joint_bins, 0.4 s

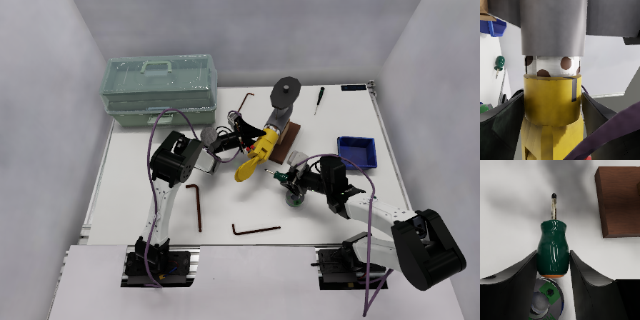R joints 23 68 19 21 -32 -20, 255 -111 83, 49 77 -40, 86 -51 7, 34. L joints -26 135 64 87 52 -111, 376 -44 147, 21 -97 15, 13 18 98, 62. Camera -167 25 946, 50 2 -87, -1 -100 -2

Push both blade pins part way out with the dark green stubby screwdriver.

205 122 118 140 229 179 0 129 106 122 78 134 166 179
